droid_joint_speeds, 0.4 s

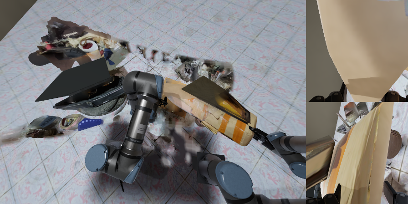R joints -152 -139 -119 -55 155 -57, 286 -599 171, 66 68 -31, -8 -35 -93, 69. L joints -101 -168 -115 89 89 90, 581 53 168, 95 -19 -23, -22 5 -97, 54. Camera 84 5 1017, 37 11 -92, 12 -99 -7

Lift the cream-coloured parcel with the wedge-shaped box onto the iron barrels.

[0.00, -0.06, 0.02, 0.05, 0.00, 0.00, 0.69, 0.00, -0.06, 0.05, 0.01, 0.00, 0.00, 0.81]
